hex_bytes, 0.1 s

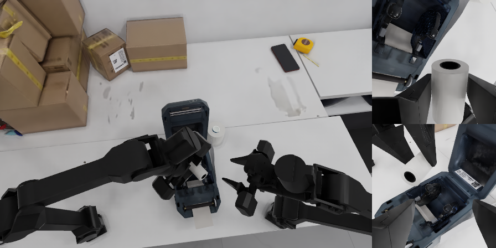R 117 604 186, -76 53 39, 45 0 89, 55. L 19 629 202, 50 84 21, 60 -51 62, 27. Camera 851, 0 88 48, 100 1 0

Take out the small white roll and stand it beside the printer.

81D7E58138228107E95BC7FA7F88017FC7FC754D7E
